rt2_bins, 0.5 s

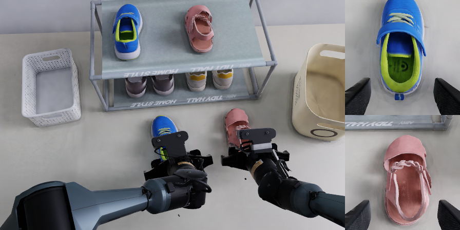R 282 -185 79, 67 6 -74, 8 -100 0, 69. L 244 5 85, 51 14 -85, 25 -97 -1, 70. Camera 9 8 855, 43 0 -90, 0 -100 0

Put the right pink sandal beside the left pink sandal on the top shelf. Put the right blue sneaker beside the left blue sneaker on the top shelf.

0 128 128 128 128 128 128 74 128 128 128 128 128 128 73
